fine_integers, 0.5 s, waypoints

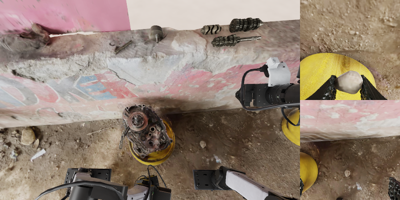R 276 -344 560, 50 -1 -87, 1 -100 2, 94. L -16 12 140, 15 -7 -99, -23 97 -10, 28. Camera 51 1 966, 45 2 -89, 1 -100 -1
27581,-34358,55998,30223,220,8022,9400,-1615,1235,14024,-3628,29722,-1257,2778

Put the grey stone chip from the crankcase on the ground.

27572,-34352,56001,30225,221,8022,9400,-1475,264,6791,-3994,29848,-1582,2312
